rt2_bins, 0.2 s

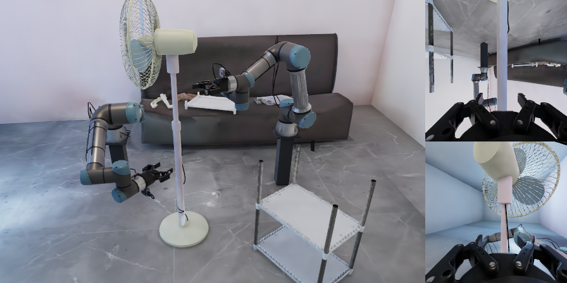R -425 24 588, -38 93 0, 93 38 0, 88. L -538 193 212, 75 -66 -1, 66 75 0, 87. Camera -2048 6 1205, 87 -3 -49, -5 -100 -2

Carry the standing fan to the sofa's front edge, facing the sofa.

0 128 128 128 128 128 128 0 140 126 127 128 128 128 1
